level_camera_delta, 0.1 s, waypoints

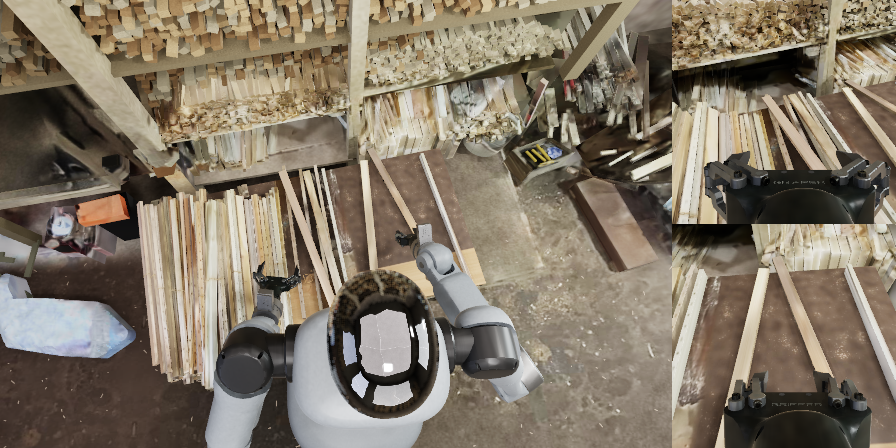R 224 1419 471, -13 80 58, 99 4 16, 55. L -194 1312 330, 7 57 82, 100 2 -10, 102. Camera 1579, -1 94 33, 100 1 0

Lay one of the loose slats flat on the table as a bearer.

R447551491484503495500
